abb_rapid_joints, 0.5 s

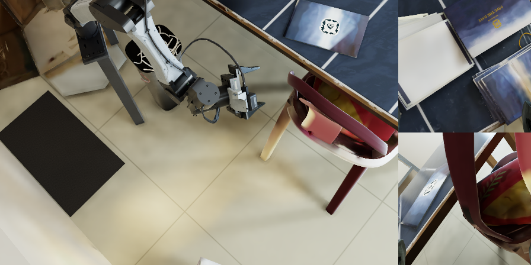R joints -58 142 79 41 -59 25, 408 -613 24, 98 5 -19, -10 -72 -68, 97. L joints 13 78 99 -83 5 12, 285 277 302, 48 2 -88, -1 -100 -2, 98. Camera 174 -1089 949, 4 40 -92, 94 -32 -10
T_ROB_R: MoveAbsJ [-58.0,142.1,78.7,41.1,-58.9,24.8], vmax, fine, tool0;
T_ROB_R: g_MoveTo 97.3;
T_ROB_L: MoveAbsJ [12.8,78.4,99.3,-82.8,5.2,12.4], vmax, fine, tool0;
T_ROB_L: g_MoveTo 98.1;

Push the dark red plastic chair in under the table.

T_ROB_R: MoveAbsJ [-64.8,123.8,83.5,-1.3,-67.0,-0.9], vmax, fine, tool0;
T_ROB_R: g_MoveTo 97.7;
T_ROB_L: g_MoveTo 98.2;
